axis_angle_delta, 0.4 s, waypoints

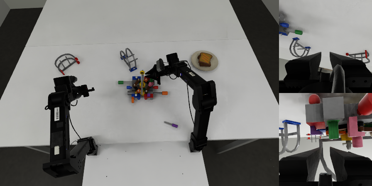R 412 -37 91, 5 93 -37, -100 7 6, 18. L 271 305 173, 64 -14 -76, -2 98 -20, 20. Camera -170 9 908, 49 0 -87, -3 -100 -2

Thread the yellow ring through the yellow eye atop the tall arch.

right position: 0.8 -0.7 1.9; rotation: 0.39 -0.92 -0.03 3.9; gripper: 1.8
left position: 0.0 0.0 0.0; rotation: -0.19 0.87 -0.45 0.1; gripper: 2.0
